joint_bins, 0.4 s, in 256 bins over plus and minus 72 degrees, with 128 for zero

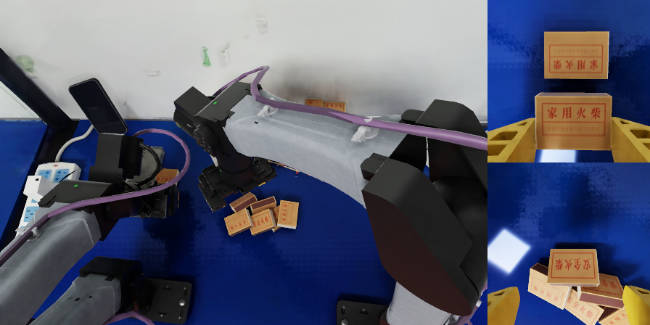R joints 54 108 80 -60 -2 17, 204 59 71, -1 4 -100, 61 -79 -4, 74. L joints -1 53 20 -35 -2 -2, 191 234 32, 39 3 -92, 4 -100 -2, 49. Camera -12 -13 619, 45 11 -89, 11 -99 -7

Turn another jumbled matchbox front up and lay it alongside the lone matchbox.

128 128 128 128 128 128 205 129 128 128 128 129 129 114
